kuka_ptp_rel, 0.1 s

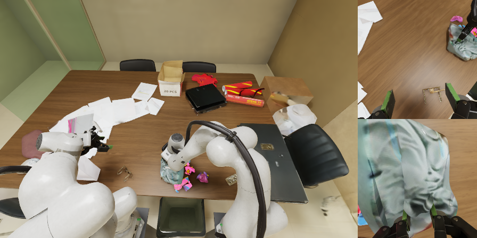R joints 19 35 21 -128 -15 166 -133, 400 95 81, 0 18 -98, -8 98 18, 36. L joints 37 -29 4 -156 -45 125 108, 372 456 373, 47 -39 -79, -63 -78 0, 88. Camera -91 -12 1187, 63 4 -77, 6 -100 -1

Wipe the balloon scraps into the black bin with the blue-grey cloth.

R: PTP_REL {A1 -0.04, A2 0.02, A3 0.03, A4 0.04, A5 -0.06, A6 -0.04, A7 0.04}
R: GRIP(0.2)
